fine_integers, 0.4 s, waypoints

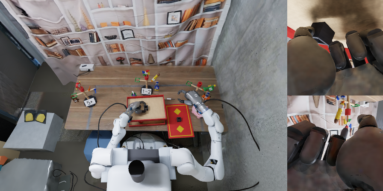R 462 -279 327, 39 65 -65, -86 1 -51, 31, tips -38 -144 234, -36 -183 233, -9 -140 134, 11 -142 126, 27 -153 114. L 442 -21 158, 3 -70 -71, 98 16 -12, 35, tips -41 147 228, -41 192 229, -13 148 138, 9 151 137, 24 157 120. Camera -110 -33 1416, 47 2 -88, 0 -100 -2
46158,-27940,32705,-17637,14448,1515,3052,-3807,-14418,23354,-3619,-18255,23321,-869,-14022,13437,1111,-14216,12612,2715,-15264,11372,44221,-2104,15787,15821,19545,-7808,3470,-4108,14722,22799,-4119,19176,22898,-1308,14846,13842,904,15052,13717,2402,15733,11953

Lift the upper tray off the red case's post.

46175,-27904,32743,-17638,14443,1522,3277,-3802,-14428,23352,-3613,-18234,23316,-870,-14023,13437,1112,-14215,12613,2715,-15265,11371,44317,-2230,16999,15853,19464,-7803,0,-4111,14717,22800,-4119,19178,22898,-1308,14846,13843,904,15052,13716,2402,15733,11953
